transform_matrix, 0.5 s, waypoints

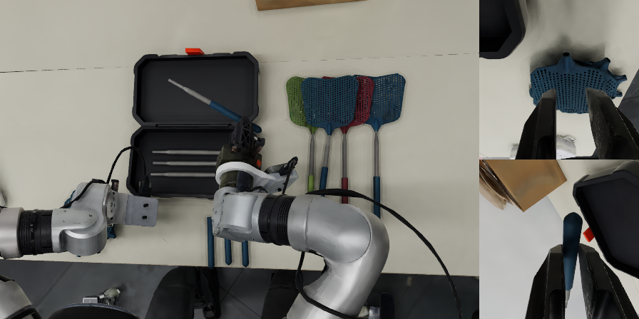R 367 -76 156, 91 0 -41, -35 50 -79, 12. L 234 183 70, 0 29 -96, -100 5 1, 23. Camera 145 -201 864, 22 17 -96, 2 -98 -17
right matrix: -0.199 -0.354 0.914 0.367 -0.867 0.499 0.004 -0.076 -0.457 -0.791 -0.406 0.156; gripper: 0.012
left matrix: -0.054 -0.999 0.005 0.234 -0.954 0.053 0.294 0.183 -0.293 0.011 -0.956 0.070; gripper: 0.023

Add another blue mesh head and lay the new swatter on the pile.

right matrix: -0.199 -0.354 0.914 0.368 -0.867 0.499 0.004 -0.076 -0.457 -0.791 -0.406 0.156; gripper: 0.000
left matrix: -0.034 -0.999 -0.001 0.236 -0.954 0.032 0.297 0.188 -0.297 0.011 -0.955 0.026; gripper: 0.018
